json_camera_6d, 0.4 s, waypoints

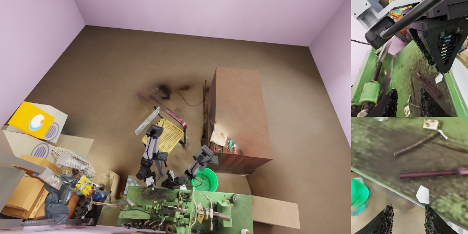R -184 553 1338, 29 90 33, -92 36 -16, 31. L -97 528 1277, -96 24 12, 9 -15 98, 23. Camera 1470, 0 -52 -85
{"right": {"position": [-0.184, 0.553, 1.338], "rotation": [0.259, 0.260, -0.930, -0.920, 0.359, -0.156], "gripper": 0.031}, "left": {"position": [-0.097, 0.528, 1.277], "rotation": [-0.252, -0.960, -0.126, 0.085, -0.151, 0.985], "gripper": 0.023}}

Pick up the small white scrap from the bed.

{"right": {"position": [-0.193, 0.576, 1.335], "rotation": [0.231, 0.191, -0.954, -0.950, 0.258, -0.179], "gripper": 0.032}, "left": {"position": [-0.097, 0.529, 1.278], "rotation": [-0.256, -0.958, -0.131, 0.088, -0.158, 0.983], "gripper": 0.024}}
